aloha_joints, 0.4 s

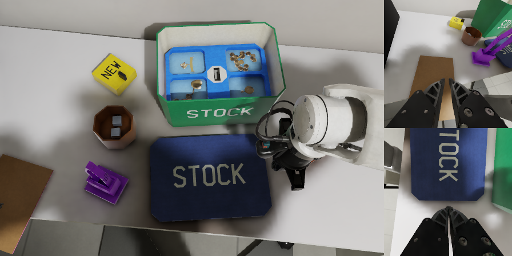R joints 13 -40 -41 -113 36 36 40, 327 -156 56, -3 14 -99, 99 16 0, 0. L joints -4 55 33 -119 -49 20 -38, 177 426 81, 59 -29 -75, -23 -96 18, 10. Camera 88 12 787, 39 4 -92, 9 -100 0
[-0.077, 0.955, 0.575, -2.072, -0.862, 0.356, -0.660, 0.12, 0.231, -0.695, -0.708, -1.979, 0.621, 0.633, 0.694, 0.00]

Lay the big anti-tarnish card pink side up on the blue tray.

[-0.186, 1.099, 0.743, -1.806, -1.238, 0.315, -0.833, 0.21, 0.231, -0.695, -0.708, -1.979, 0.621, 0.633, 0.694, 0.00]
